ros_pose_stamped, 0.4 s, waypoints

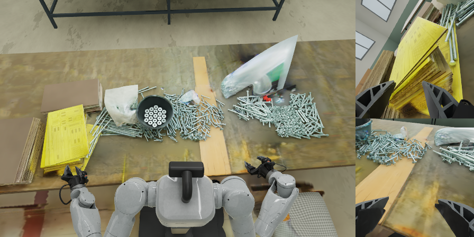R 257 -407 148, 75 32 -58, 39 -92 0, 79. L 203 620 136, 80 53 -28, 10 -57 -81, 42. Camera -180 40 1300, 53 -1 -85, 1 -100 2
right_pose: {position: {x: 0.2570, y: -0.4066, z: 0.1477}, orientation: {x: -0.872, y: -0.177, z: -0.448, w: 0.091}}
right_gripper: {position: 0.0788}
left_pose: {position: {x: 0.2029, y: 0.6199, z: 0.1360}, orientation: {x: -0.780, y: 0.170, z: -0.422, w: 0.429}}
left_gripper: {position: 0.0422}

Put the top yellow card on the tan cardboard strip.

left_pose: {position: {x: 0.2363, y: 0.5425, z: 0.1194}, orientation: {x: -0.665, y: 0.285, z: -0.334, w: 0.604}}
left_gripper: {position: 0.0228}
